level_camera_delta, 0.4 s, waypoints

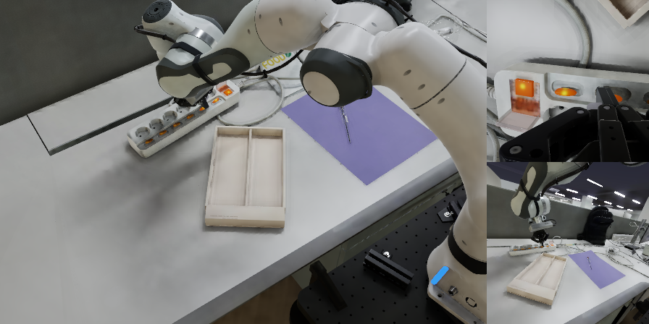R -106 1056 1071, 21 96 18, -73 27 -63, 0. Camera 1115, 0 77 64, 100 0 0

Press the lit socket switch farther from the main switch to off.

R508503504500500499500
